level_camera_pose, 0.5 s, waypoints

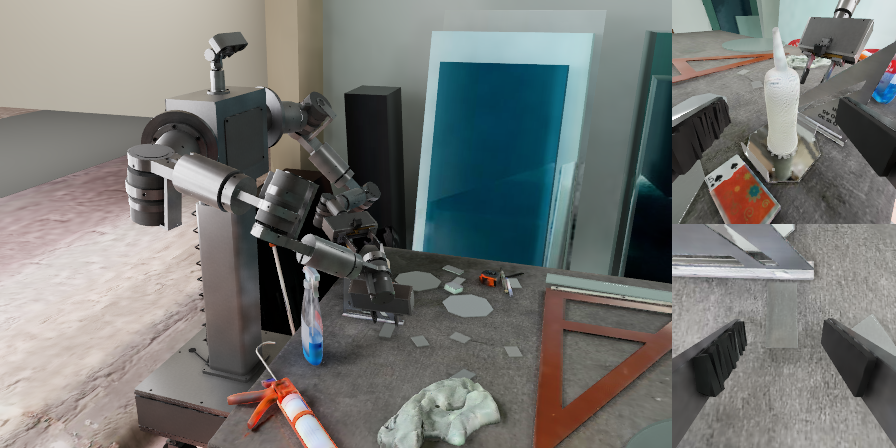R 141 840 1514, 16 84 53, 96 0 -28, 55. L 99 733 1790, 42 27 -87, -90 -1 -44, 80. Camera 896, 0 34 94, 100 0 0
R535710628516584553596500472055 L525683698542527413410499456080

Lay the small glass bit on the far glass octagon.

R535716631516584553596500472050 L525683697543527414411501455080
